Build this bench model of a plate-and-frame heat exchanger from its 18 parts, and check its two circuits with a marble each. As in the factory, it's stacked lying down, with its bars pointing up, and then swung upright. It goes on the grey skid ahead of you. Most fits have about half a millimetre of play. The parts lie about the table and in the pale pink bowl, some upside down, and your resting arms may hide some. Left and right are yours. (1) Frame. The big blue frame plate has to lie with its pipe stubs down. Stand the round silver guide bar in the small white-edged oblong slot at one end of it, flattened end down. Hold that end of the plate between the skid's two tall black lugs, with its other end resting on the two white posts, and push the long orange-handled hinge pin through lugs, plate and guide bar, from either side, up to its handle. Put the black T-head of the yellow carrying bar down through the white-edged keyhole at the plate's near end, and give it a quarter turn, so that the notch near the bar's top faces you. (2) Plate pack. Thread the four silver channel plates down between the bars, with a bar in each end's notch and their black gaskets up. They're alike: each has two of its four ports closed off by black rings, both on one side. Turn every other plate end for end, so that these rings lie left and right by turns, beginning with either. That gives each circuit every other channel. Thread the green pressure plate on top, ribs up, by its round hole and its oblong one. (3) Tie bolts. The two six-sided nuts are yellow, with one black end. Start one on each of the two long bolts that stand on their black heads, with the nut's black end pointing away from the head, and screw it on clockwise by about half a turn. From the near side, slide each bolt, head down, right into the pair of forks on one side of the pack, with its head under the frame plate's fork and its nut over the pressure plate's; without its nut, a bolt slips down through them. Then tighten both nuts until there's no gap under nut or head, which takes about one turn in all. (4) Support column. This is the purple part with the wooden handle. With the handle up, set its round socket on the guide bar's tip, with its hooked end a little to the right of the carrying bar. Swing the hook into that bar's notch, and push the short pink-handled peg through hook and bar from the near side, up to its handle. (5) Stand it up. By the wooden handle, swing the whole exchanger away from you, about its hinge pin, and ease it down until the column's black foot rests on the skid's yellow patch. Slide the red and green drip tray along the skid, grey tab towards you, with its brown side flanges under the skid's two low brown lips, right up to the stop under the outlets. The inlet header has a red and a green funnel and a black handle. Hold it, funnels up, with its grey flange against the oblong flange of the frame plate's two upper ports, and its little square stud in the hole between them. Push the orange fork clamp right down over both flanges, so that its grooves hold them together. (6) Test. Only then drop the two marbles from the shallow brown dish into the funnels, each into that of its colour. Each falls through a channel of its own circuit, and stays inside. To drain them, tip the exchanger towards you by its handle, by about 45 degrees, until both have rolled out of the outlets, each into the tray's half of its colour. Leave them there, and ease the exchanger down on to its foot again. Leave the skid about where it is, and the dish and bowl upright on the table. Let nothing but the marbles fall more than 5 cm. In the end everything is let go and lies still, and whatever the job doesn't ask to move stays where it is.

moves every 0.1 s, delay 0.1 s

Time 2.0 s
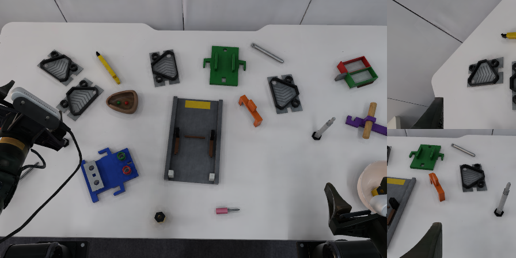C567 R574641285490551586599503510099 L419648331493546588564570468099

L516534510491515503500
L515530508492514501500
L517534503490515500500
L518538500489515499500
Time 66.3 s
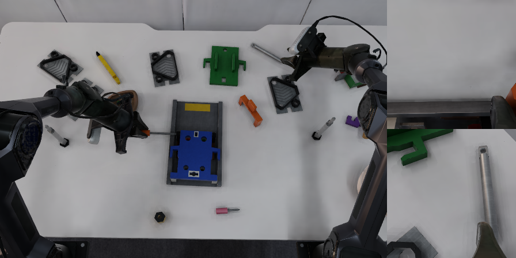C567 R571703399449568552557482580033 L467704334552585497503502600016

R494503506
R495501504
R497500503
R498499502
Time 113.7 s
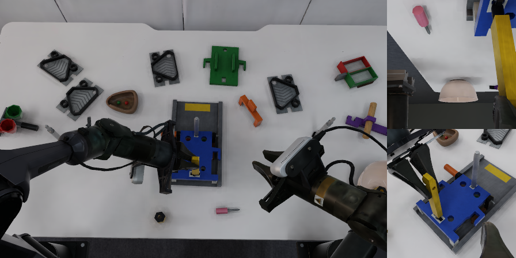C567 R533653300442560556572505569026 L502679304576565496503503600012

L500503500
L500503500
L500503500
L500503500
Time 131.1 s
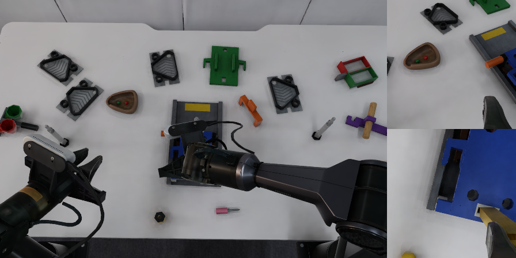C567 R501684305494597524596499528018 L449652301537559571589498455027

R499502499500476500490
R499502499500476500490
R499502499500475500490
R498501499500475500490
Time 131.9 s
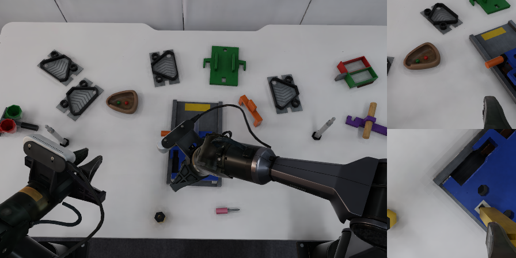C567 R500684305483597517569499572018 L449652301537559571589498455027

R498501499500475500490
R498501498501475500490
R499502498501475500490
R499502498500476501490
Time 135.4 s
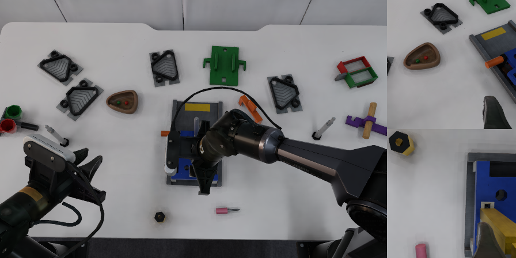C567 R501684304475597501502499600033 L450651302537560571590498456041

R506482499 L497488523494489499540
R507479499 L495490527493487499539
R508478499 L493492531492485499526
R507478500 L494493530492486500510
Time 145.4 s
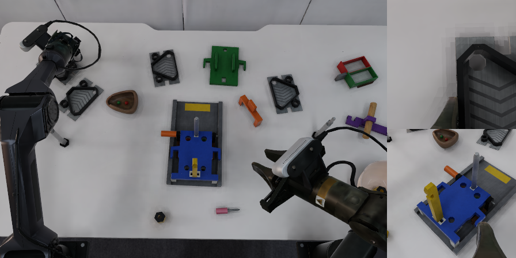C567 R534653300442559556572505569033 L392706395454583533557499582079

L487457474497509489490
L502463469498515487490
L518468474501519487490
L519477486503515491490
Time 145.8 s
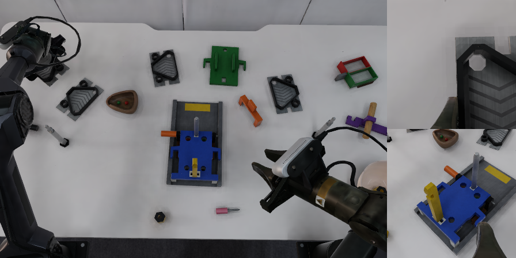C567 R534653300442559556572505569033 L390696384469589533565495576079

L527480490504515493490
L532481489505515494490
L532482489506515494490
L535481488507515494490
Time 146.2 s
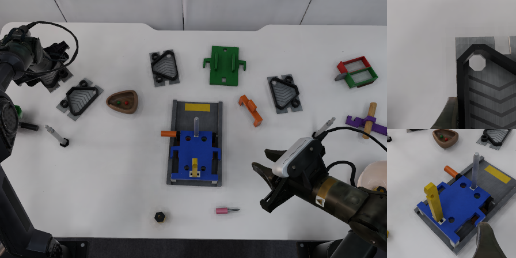C567 R534653300442559556572505569033 L399692378482591538575488565079

L538481487508516495490
L539482486508516496490
L540484485509515497490
L539486484509515498490
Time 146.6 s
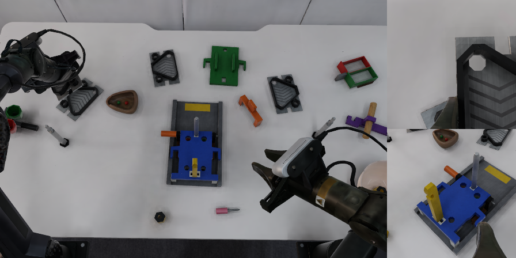C567 R534653300442559556572505569033 L410690371494590544584480551079

L539487482509515499490
L528488490508511499490
L526490488508510500490
L527492484508510501490
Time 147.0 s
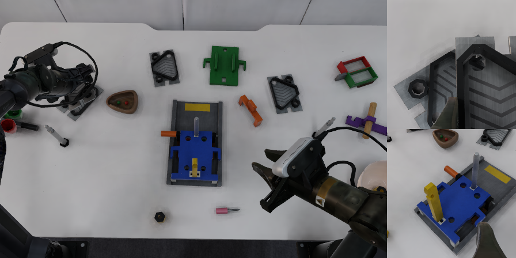C567 R534653300442559556572505569033 L420689364502587549590477538079

L532493479508512502490
L525493486507509502490
L522496485506509503490
L521498481506509504490
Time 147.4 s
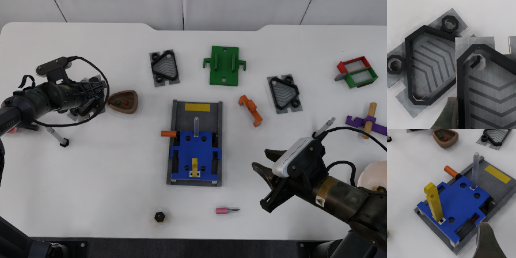C567 R534653300442559556572505569033 L429690356506585552594477527079

L525501475506511505490
L520500481506508504490
L517503481506508506490
L515506478506509507490
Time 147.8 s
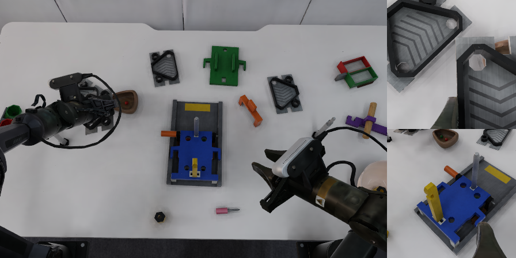C567 R534653300442559556572505569033 L436693346506584553597482516079

L516509473506511509490
L512505482505509506490
L512507484504510507490
L513510484504510508490
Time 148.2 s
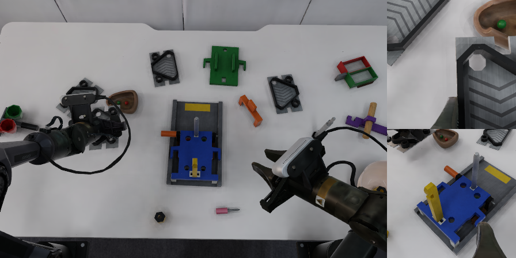C567 R534653300442559556572505569033 L440698337505584554599490506079

L514512483504511509490
L512517487503509507490
L509519493502506504490
L508517498502503502490
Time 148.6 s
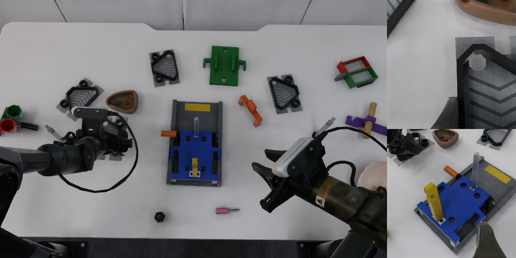C567 R534653300442559556572505569033 L443703331504583555600498495079

L507514501502502501490
L504512503
L503510504
L502509504
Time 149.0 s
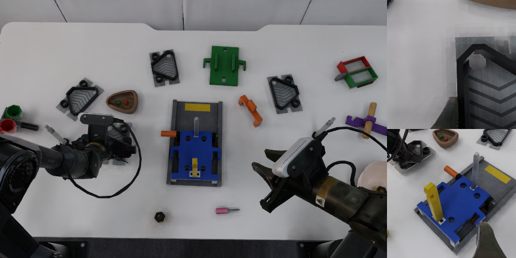C567 R534653300442559556572505569033 L444708330504583555600499494079

L502506504
L502506504
L502506503
L502506503
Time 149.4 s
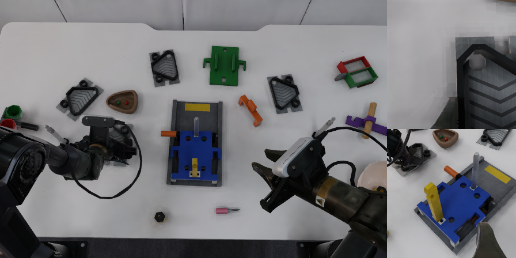C567 R534653300442559556572505569033 L444711330504583555600499494079

L502504503
L502501503
L502501502
L502501501
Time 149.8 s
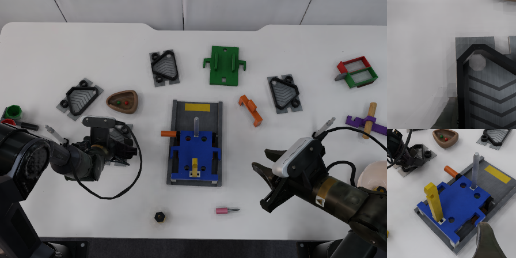C567 R534653300442559556572505569033 L444711331504583556600499494079

L502501502
L502501502
L501501501
hold
L501501501500501500521
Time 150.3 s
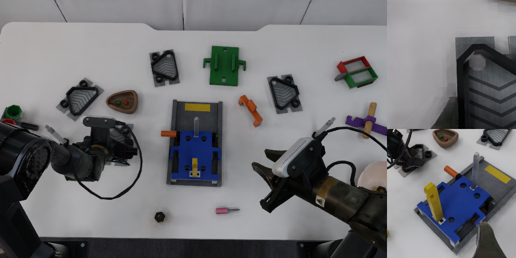C567 R534653300442559556572505569033 L445711331504582557600499494079

L501501501500501500521
L501501501500501500517
L500498502
L500498502
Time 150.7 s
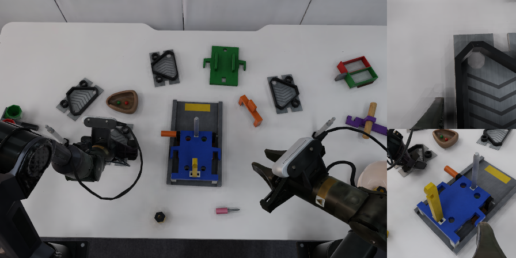C567 R534653300442559556572505569033 L445712331505583556600500492099

L500498501
L499499501
hold
hold
hold
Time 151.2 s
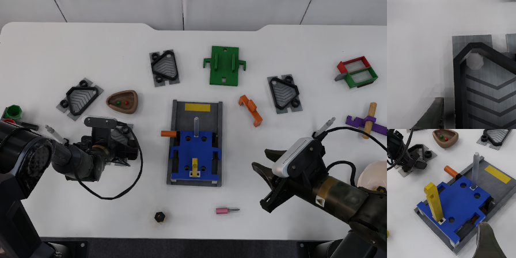C567 R534653300442559556572505569033 L445712331505583556600499492099

hold
L500491494
L500484487500501501500
L498478481
L496478475497501501500
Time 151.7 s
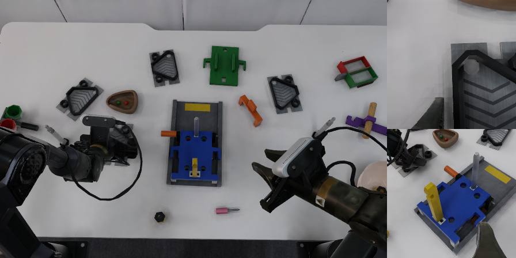C567 R534653300442559556572505569033 L445707330506581558600499492099

L507485479491502497500
L518492485486504493500
L523499492481505493500
L522500499478505495500
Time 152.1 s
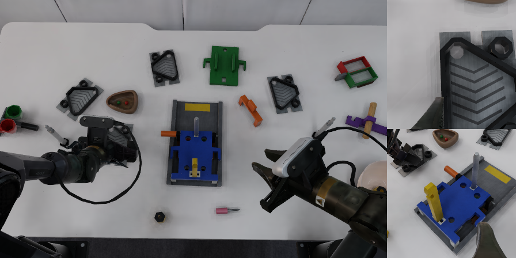C567 R534653300442559556572505569033 L450702326512586549599492489099

L508499502477503500500
L496499502476502505500
L487501499480500507500
L485502496485499508500
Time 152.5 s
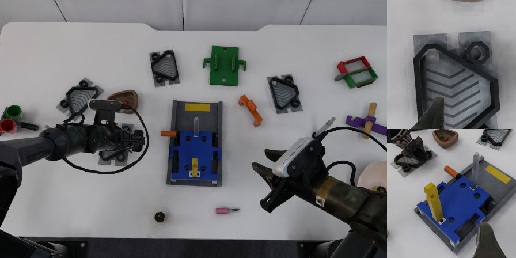C567 R534653300442559556572505569033 L452700329513595529599490488099

L485501495490499507500
L487501496492499506500
L488501497493499505500
L489501497493498505500
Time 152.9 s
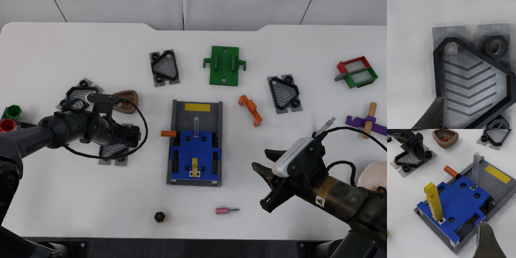C567 R534653300442559556572505569033 L448699329506597522599496490099

L489501497493498505500
L491501497494499504500
L494502496496499503500
L496503496497500502500
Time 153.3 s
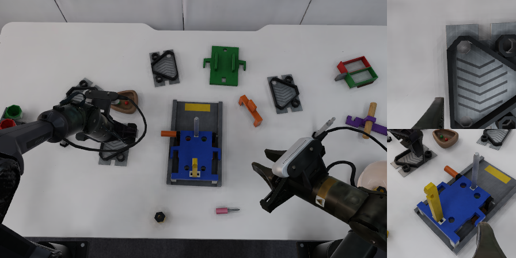C567 R534653300442559556572505569033 L446698330503598518600499492099

L497503496497500501500
L498503495497500501500
L498503495
L499503496
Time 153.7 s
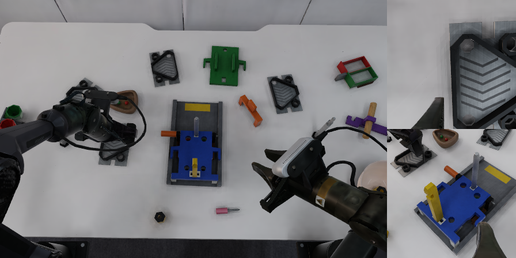C567 R534653300442559556572505569033 L445699329502598517600500492099

L499502498
hold
hold
hold
